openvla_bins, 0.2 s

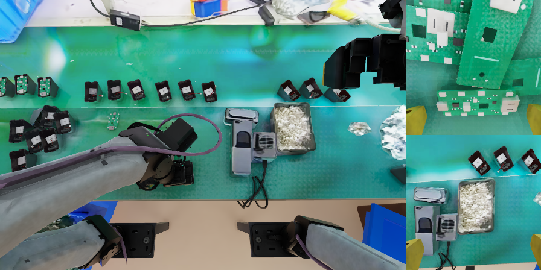R 271 -100 320, 1 -8 100, 100 1 -1, 94. L -96 126 539, 0 41 91, 99 -10 4, 86. Camera 561, 0 -40 -92

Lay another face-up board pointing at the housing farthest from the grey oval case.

128 128 128 128 128 128 255 128 129 131 128 128 128 232
